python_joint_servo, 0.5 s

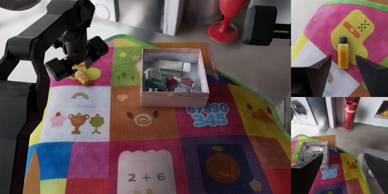R joints -10 70 75 -43 -1 -1, 351 -290 303, 78 -12 -61, -15 -99 0, 86. L joints -9 145 132 -67 -12 -49, 529 178 45, 21 17 -96, 66 -75 1, 50. Camera -18 -5 572, 63 -3 -78, -5 -100 0
right.servo_j([-0.169, 1.218, 1.317, -0.758, -0.013, -0.014])
right.gripper.move(0.086)
left.servo_j([-0.164, 2.530, 2.311, -1.169, -0.210, -0.863])
left.gripper.move(0.050)

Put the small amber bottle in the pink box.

left.servo_j([-0.163, 2.529, 2.233, -1.087, -0.206, -0.858])
